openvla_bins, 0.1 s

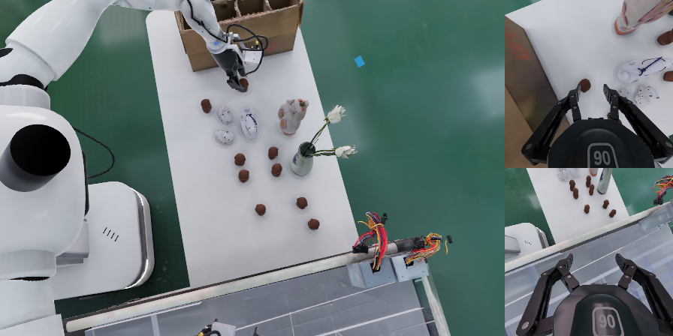R -39 385 929, 20 -26 95, 98 14 -17, 95. L -36 -308 1358, 28 28 92, -11 96 -26, 54. Camera 1333, 0 -24 -97

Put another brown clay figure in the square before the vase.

128 128 128 128 128 128 245 127 127 129 129 128 128 142
